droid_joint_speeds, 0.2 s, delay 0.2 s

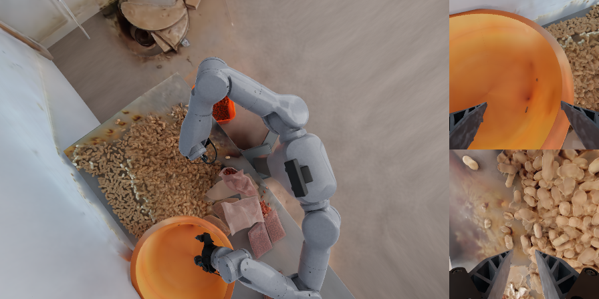R joints 30 -53 -64 -108 41 21 38, 355 -203 101, 0 0 -100, 95 31 0, 24. L joints 31 -28 -44 -121 -145 48 82, 461 200 307, 58 -6 -81, -12 -99 -1, 83. Camera 248 -114 1255, -1 -4 -100, -95 30 0

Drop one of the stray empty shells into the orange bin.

[-0.05, 0.05, -0.06, -0.13, -0.04, 0.05, -0.15, 0.72, 0.00, 0.00, 0.00, 0.00, 0.00, 0.00, 0.00, 0.00]
